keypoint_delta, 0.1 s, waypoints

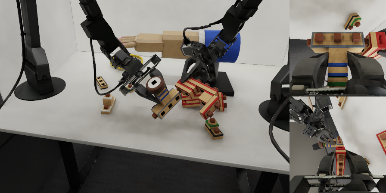R 133 330 636, -66 53 -53, 43 85 32, 31. L 45 347 584, 71 60 -37, 70 -50 51, 31. Camera 476, 0 52 86, 100 0 0

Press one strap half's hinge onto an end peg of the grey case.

R497502498514525508487473488 L500500500478516483520485515
